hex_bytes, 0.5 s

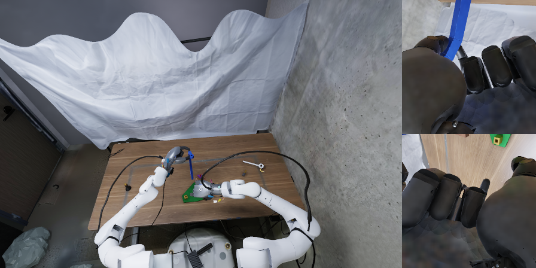R -38 1034 447, -2 90 43, 92 18 -34, 42, tips -73 -140 221, -72 -192 222, -31 -144 124, -10 -148 121, 4 -149 111. L -99 969 695, 79 55 27, -30 -3 95, 12, tips -46 149 222, -45 170 222, -23 143 133, -4 147 129, 11 154 118. Camera 1311, -2 75 67, 100 3 0

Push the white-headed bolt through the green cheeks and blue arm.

95A9A5882696540B3887280080080080080080080080080080080080080080080079E5E390067A774A4FFFF800800800800800800800800800800800800800800800
